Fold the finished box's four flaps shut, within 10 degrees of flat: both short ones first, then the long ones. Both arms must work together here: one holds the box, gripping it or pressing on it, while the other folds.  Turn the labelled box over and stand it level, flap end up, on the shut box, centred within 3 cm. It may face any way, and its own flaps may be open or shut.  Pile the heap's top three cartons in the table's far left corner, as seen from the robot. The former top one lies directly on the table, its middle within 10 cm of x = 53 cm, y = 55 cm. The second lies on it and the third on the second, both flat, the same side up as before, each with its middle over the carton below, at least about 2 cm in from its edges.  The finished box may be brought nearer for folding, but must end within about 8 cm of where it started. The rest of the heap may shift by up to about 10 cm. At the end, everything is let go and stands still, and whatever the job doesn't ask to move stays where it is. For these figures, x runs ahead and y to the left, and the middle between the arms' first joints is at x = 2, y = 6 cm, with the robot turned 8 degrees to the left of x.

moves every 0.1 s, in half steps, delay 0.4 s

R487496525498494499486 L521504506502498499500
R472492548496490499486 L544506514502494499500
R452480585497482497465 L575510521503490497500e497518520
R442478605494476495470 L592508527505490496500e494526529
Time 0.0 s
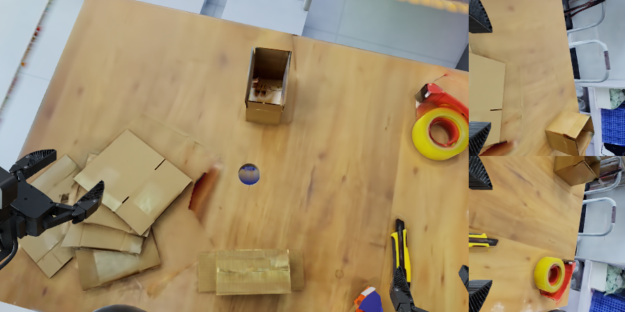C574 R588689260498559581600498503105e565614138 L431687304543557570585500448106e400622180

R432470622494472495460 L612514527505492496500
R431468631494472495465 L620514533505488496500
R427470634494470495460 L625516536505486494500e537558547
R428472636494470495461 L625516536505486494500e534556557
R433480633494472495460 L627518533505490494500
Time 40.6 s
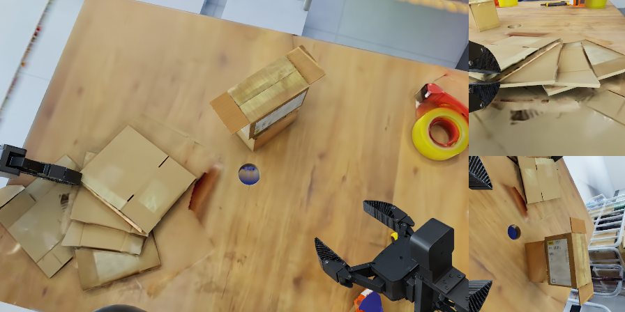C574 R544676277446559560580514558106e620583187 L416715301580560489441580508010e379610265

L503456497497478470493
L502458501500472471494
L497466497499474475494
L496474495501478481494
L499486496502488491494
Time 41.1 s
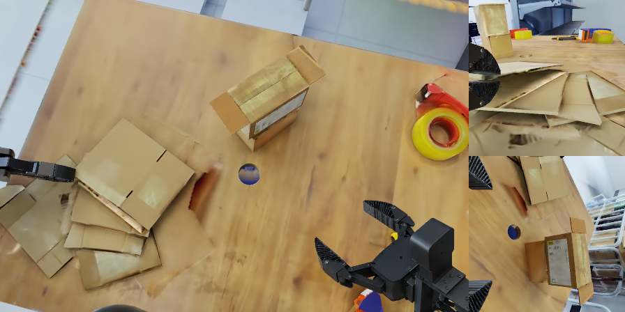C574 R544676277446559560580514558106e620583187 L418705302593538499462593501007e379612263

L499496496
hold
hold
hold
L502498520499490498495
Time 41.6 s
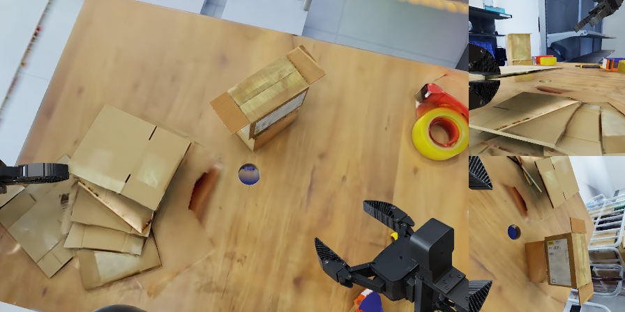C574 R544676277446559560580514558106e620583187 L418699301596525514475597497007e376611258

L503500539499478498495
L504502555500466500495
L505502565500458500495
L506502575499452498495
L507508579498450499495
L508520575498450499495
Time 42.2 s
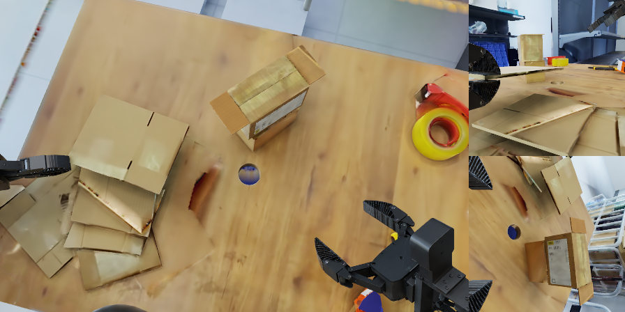C574 R544676277446559560580514558106e620583187 L418699309593525529476597493007e375611257

L507530573499452498495
L511542564499458498495
L511548559499462498495
L508542548499468498495
L506534540499474498495
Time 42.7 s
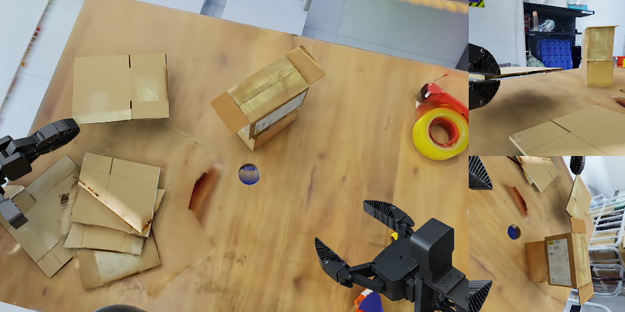C574 R544676277446559560580514558106e620583187 L419704333568525569482597482006e374613252

L501532523499486502509
L503530510e522528496
L499526504481500514514
L499524502461500524500
L502510508459502525500
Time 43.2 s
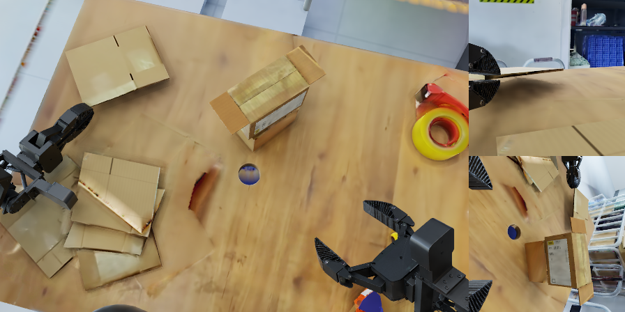C574 R544676277446559560580514558106e620583187 L421713343551525582487597478006e378620251

L511514507461502524496
L511508509477500515504
L510496512491500505500
L505502503
L503498503
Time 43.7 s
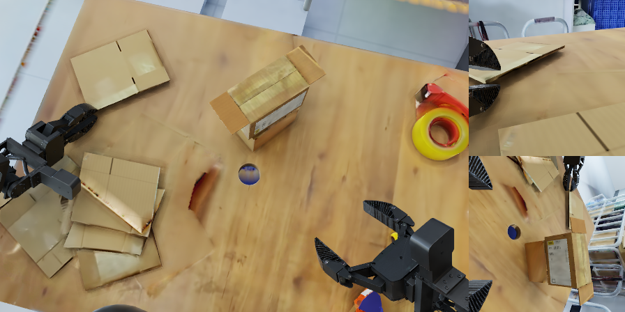C574 R544676277446559560580514558106e620583187 L420721343543559568469581450017e375615252

hold
hold
L494492487
L484486475
L473474460501500502505
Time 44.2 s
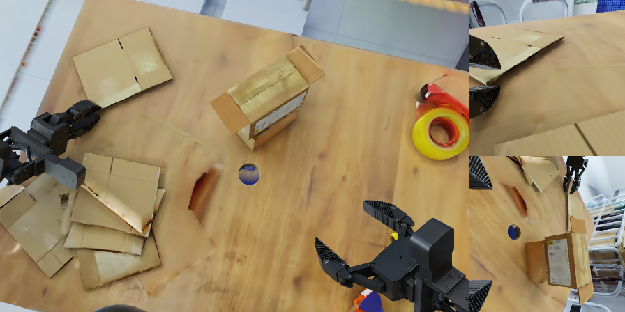C574 R544676277446559560580514558106e620583187 L421720344542562567468579448022e374612253

L471462452500502500505
L478464440498518501507
L483472430498532501505
L485482423499546502500
L485492421499554502500
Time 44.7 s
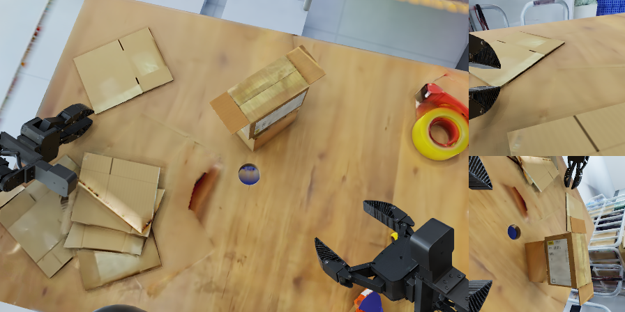C574 R544676277446559560580514558106e620583187 L417715338542561567468579448026e371606252

L482494426499554502500
L481494430501554502500
L484500432501556502500
L486508433500554500500
L491512442500550500500
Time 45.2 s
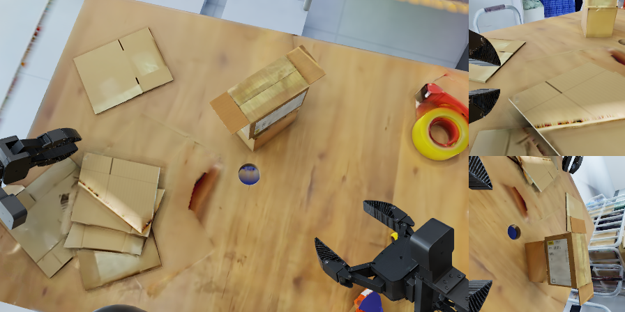C574 R544676277446559560580514558106e620583187 L415709316568562539447579469030e368598253

L492518446500546500500
L496516457500536500500
L496514466500528500500
L499506484500514500500
L501502496
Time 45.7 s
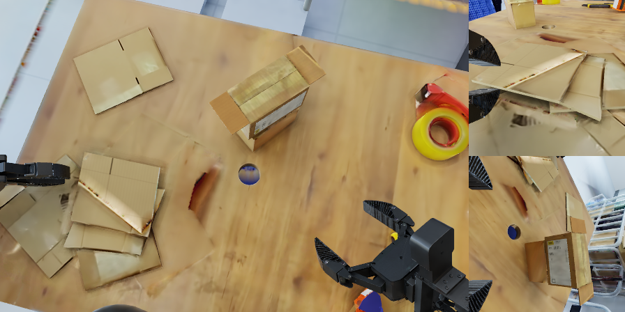C574 R544676277446559560580514558106e620583187 L412711300578562506438578494030e370601255

hold
hold
hold
L506518505
L512534511
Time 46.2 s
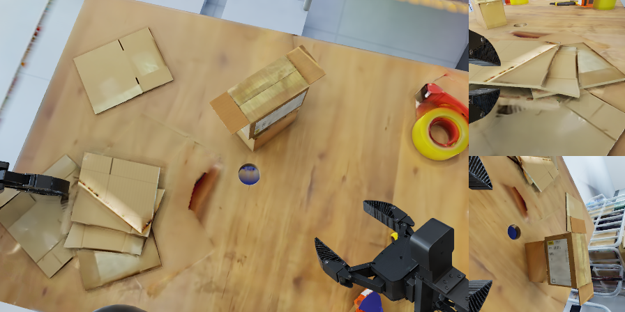C574 R544676277446559560580514558106e620583187 L411713295578562497438578502030e372605257

L523532508
L522520504
L523510501
L528504502
L529500500
L527500498
L512496498499500498470
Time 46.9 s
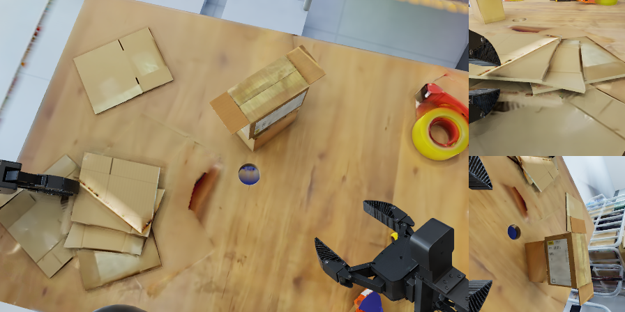C574 R544676277446559560580514558106e620583187 L416719297578563497437578501030e375609258

L502490501501500498470
L496490501501500496479
L494492500500500494487
L496484499500500487488
L500474500499498482488
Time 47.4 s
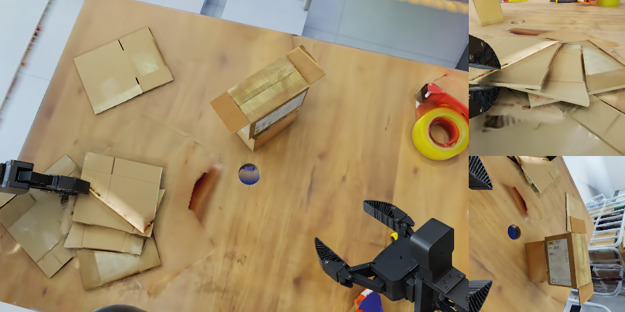C574 R544676277446559560580514558106e620583187 L420718297579561497439579502014e375610258

L502464501499496475490
L502456501500496471491
L500456500500494471492
L498456501500494473494
L498462499499494475495
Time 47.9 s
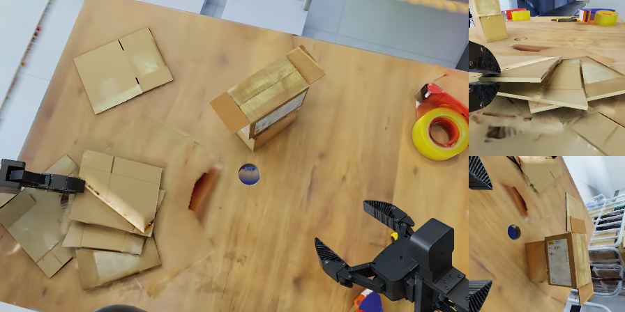C574 R544676277446559560580514558106e620583187 L421710296589546498454589500008e375611258

L499470498500494479495
L499486498499496490495
hold
hold
hold
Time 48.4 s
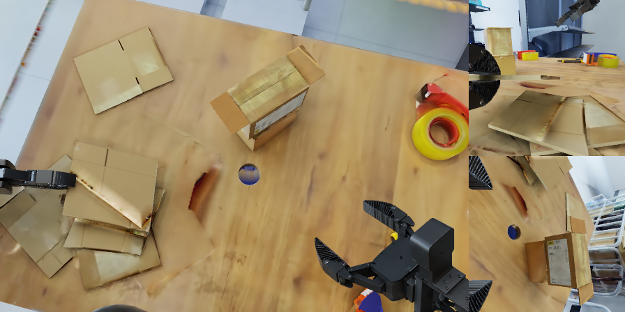C574 R544676277446559560580514558106e620583187 L421699297597526502474597499006e376613258

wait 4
L502500522500488500495
L503500545500476500495
L502500568500462500495
L500500585500454500495
L501500596502448499495
L502502604502444501495
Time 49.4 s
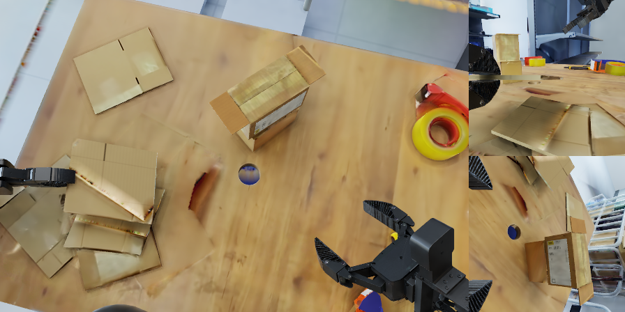C574 R544676277446559560580514558106e620583187 L422699304596524515476597495006e376613256

L502508598500444500495
L505512594500448500495
L508524589500450500495
L509528587499452498495
L509534579499456498495
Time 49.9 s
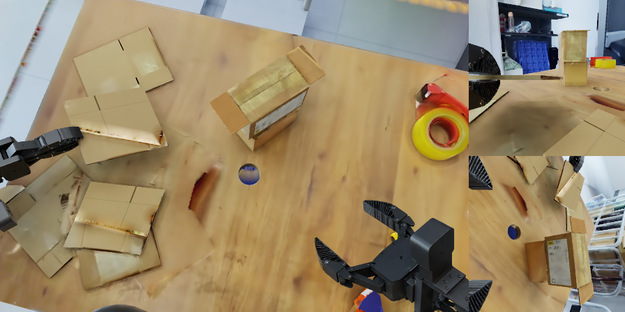C574 R544676277446559560580514558106e620583187 L421701330576525560480597485006e375615252

L508534577502458499495e545564484
L507526567502466499495e547558488
L502520556501470498495
L496522535500484500509
L502524514498496501514
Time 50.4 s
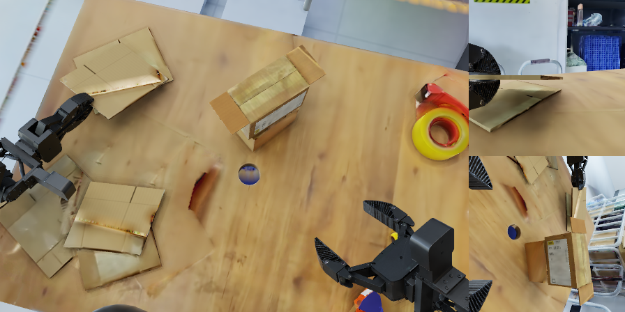C574 R544676277446559560580514558106e620583187 L423709350549526583487597478006e380623248

L496520507478500511500
L502516506460500518500
L503502510458500521496
L509510508460502518500
L509504510474502510504
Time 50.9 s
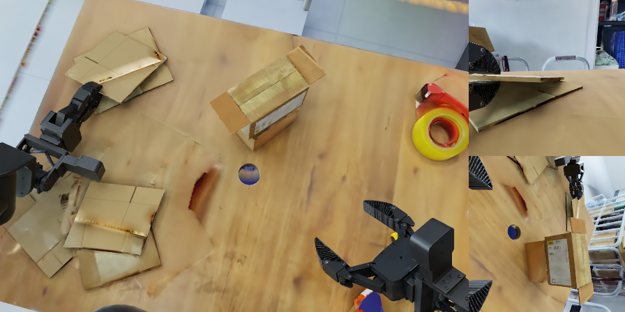C574 R544676277446559560580514558106e620583187 L423717356536538585486593465017e385629249

L504494513489500505506
L502498506495500504505
L503498503
L501496502
hold
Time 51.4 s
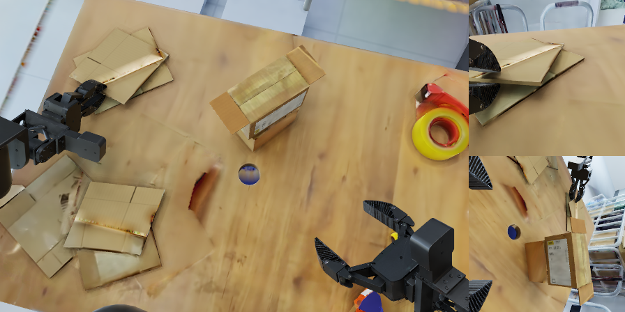C574 R544676277446559560580514558106e620583187 L423719358531562573476579443018e381624251

hold
hold
hold
hold
R475508501499498498460 L494494487
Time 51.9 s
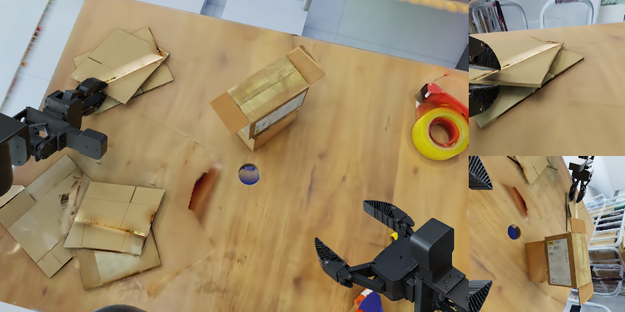C574 R544676277446559560580514558106e619585186 L424719358531562572476578443019e380622251

R453516504501496498460 L488488474
R421518509502492499460 L482470460502500499512
R407526511501490498460 L481458449502502499512
R388526515504488499460 L484464432500520500514
R379530513504488499460 L489476420498534501508
R374534510504488499460 L486490410498546501505
R374534510504486499465 L490498405498556501500
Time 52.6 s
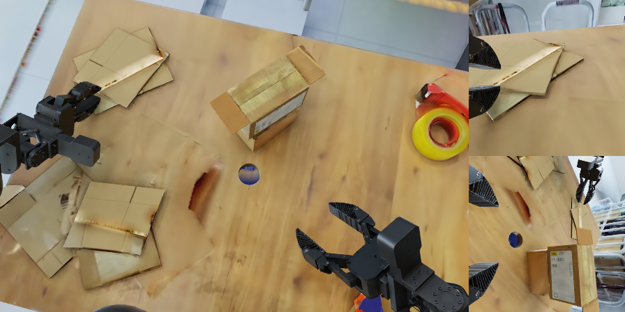C574 R532682277445562556577511563061e614600185 L420713351531561573476579444028e375616249

R376540512501486498477e414604534 L481506401497556503500
R378540518501486498491e408594542 L481502410499556502500
R379540521501488498500 L484502413501556502500
R383544527501488498500 L484504417501554502500
R384546532501486498500 L486510417500554500500
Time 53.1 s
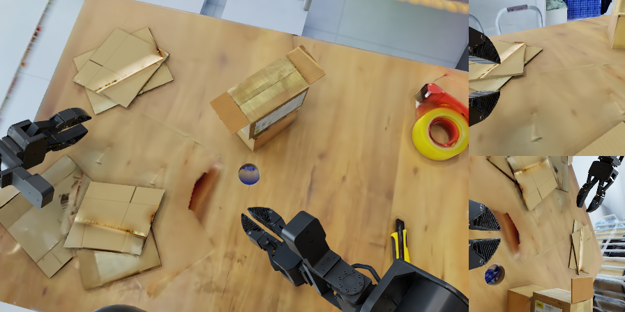C574 R499693281441562551569506572000e596630192 L419710325562562549452579461036e368602249

R388548537501486496500 L488512418500552500500
R397544539501486496500 L492516425500548500500
R405542537501488496500 L494514431499546498500
R426534532503490495500 L498514444499536498500
R440526522501492498500 L498510457500528500500
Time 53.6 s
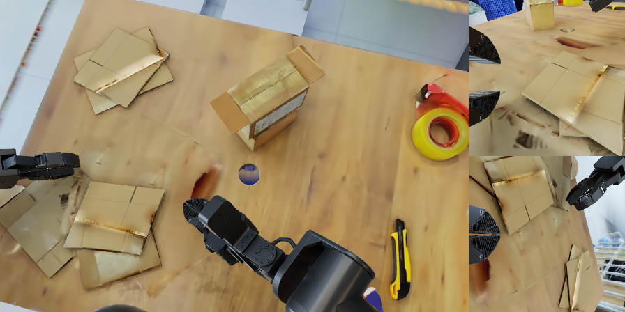C574 R473704288438563546561503579000e577644204 L416711303577562516439578487036e369602252

R470514513 L499504477500514500500
R488506503 L503500497
L503500503
hold
hold
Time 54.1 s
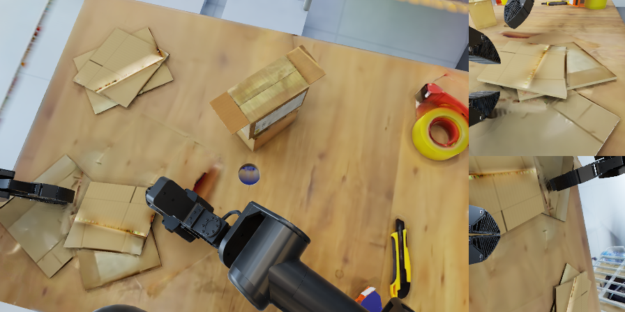C574 R456711294436565541555501584000e562648217 L414714290578562493438578505036e371605254

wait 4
R497522505
R497546511
R502552506 L506510498
R502542501 L512520498
R499524498 L518522499
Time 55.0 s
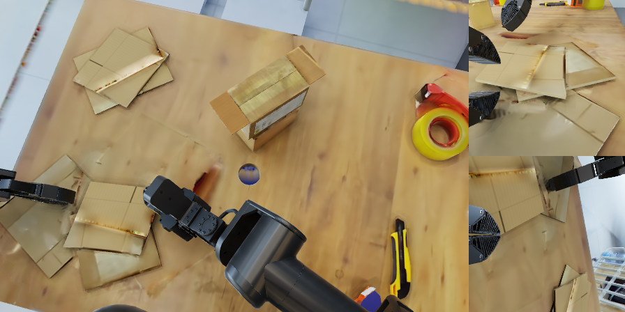C574 R456712295435564542555501584000e561648217 L414714290578562493438579505036e371606254

R499516498 L521518500
R499508498 L525510499
R501504496e505496511 L529502500
R501504496e508496512 L533498499
R504504499 L532498497
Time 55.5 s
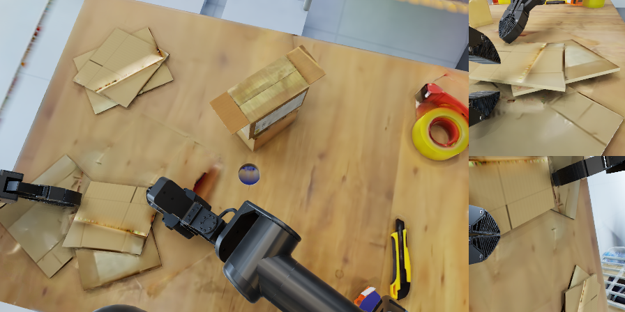C574 R456721296436564542555501584000e558648219 L417718290578562493438579505036e372609254

R504504499 L520498496500502500464
R506504498 L506498498500502500464
R529458485499500498514 L501494502501500496474
R552410470499500496506 L501490504500498492485
R577394473502500501540 L499482502498500486486
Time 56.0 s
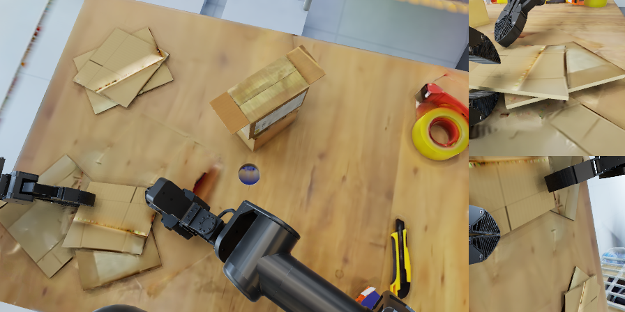C574 R455721296435564542555501584000e562647219 L424719289578562492438578505022e373610254

R598410471504500505540 L499470502499500482487
R614438468500500500540 L499460502499500477488
R605440469500500500540 L498454501498500473490
R585450477502500501540 L498454501498498471492
R568462482502500501540 L498454501498498471495
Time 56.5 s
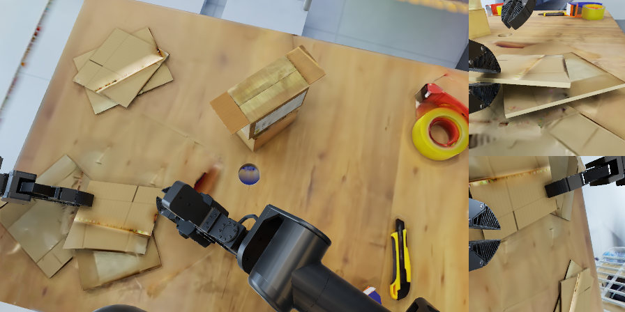C574 R474704288437566541555501584037e577643213 L425712289586551492450586504010e374611254

R532476488501500502538 L501458502497500476495
R508488498501500502525 L501464504498500480495
R496494499501500502514 L501480504498500488495
R496496499501500502505
R498496501
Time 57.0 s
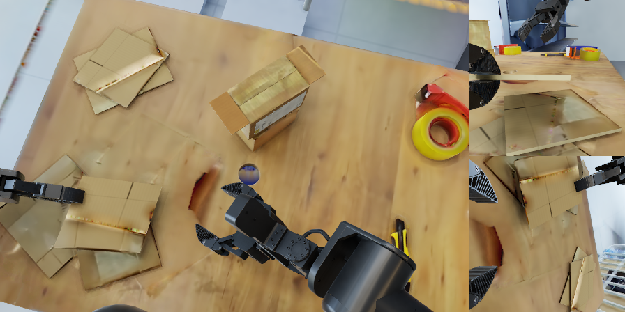C574 R491696284437566541555501583095e593635205 L425700289596528491472596501006e375613255

R498496501
hold
R498496501
hold
hold
